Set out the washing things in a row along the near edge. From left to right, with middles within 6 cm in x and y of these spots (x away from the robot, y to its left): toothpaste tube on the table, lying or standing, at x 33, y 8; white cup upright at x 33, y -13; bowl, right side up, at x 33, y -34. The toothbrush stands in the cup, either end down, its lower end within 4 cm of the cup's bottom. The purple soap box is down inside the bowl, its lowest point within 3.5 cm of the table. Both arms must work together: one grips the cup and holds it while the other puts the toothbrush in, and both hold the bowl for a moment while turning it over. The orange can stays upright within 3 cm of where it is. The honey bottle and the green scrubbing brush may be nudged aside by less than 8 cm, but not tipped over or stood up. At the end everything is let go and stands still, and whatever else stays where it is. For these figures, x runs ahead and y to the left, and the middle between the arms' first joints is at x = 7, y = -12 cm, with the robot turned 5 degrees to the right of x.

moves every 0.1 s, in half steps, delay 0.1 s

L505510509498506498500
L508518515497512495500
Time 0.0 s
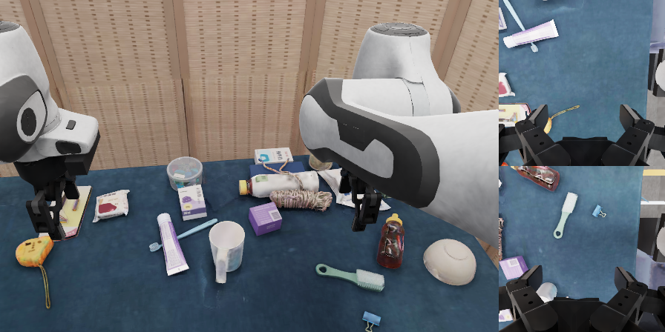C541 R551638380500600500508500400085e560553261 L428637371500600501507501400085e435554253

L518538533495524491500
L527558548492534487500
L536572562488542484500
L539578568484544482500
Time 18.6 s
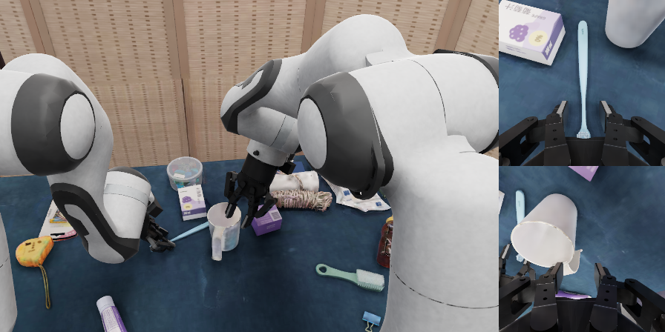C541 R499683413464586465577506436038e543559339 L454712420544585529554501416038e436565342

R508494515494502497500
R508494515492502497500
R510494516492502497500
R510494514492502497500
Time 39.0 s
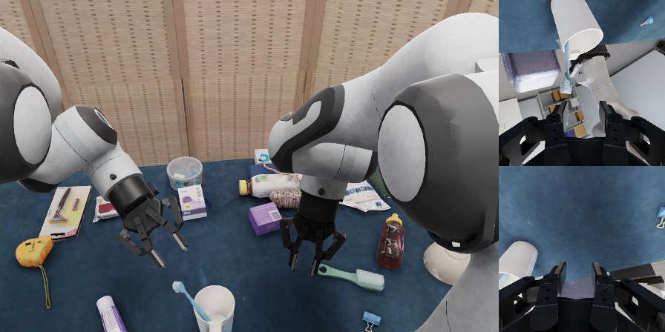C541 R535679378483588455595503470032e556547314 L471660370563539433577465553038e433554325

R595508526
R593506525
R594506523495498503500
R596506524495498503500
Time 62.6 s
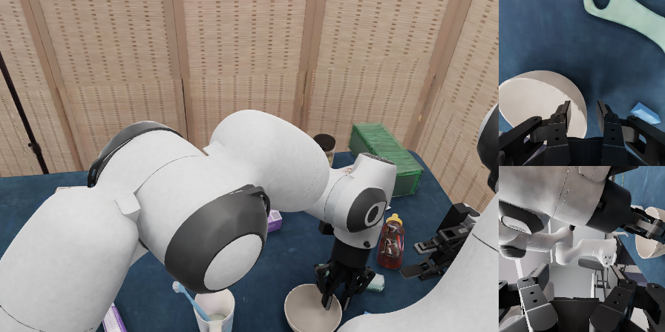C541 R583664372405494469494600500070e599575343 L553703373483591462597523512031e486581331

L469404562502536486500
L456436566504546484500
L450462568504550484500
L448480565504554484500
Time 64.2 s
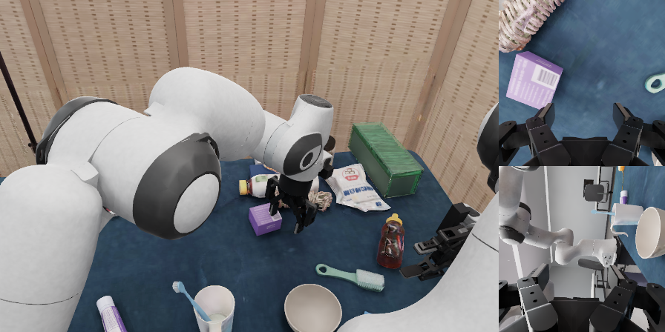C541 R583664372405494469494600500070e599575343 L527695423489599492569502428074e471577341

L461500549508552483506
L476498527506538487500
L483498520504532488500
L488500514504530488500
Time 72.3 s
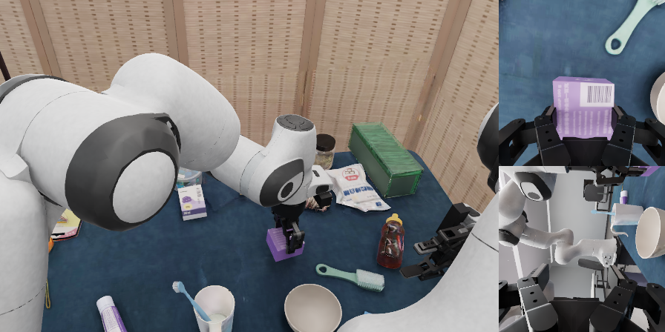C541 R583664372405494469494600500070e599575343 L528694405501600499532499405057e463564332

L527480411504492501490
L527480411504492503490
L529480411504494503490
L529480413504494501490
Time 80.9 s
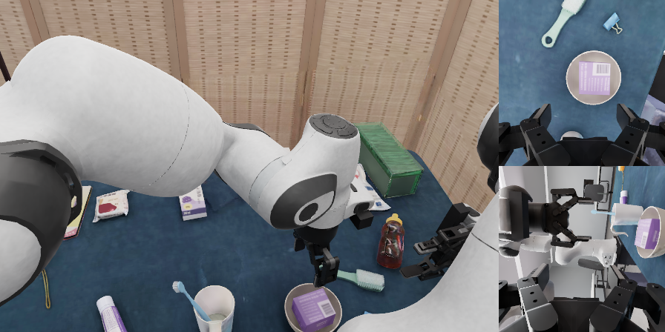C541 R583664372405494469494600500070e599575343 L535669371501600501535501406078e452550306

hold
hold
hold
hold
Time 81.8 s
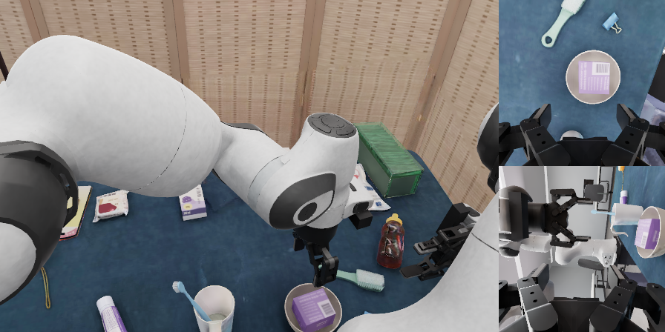C541 R583664372405494469494600500070e599575343 L535669371501600501535501406078e452549306

done
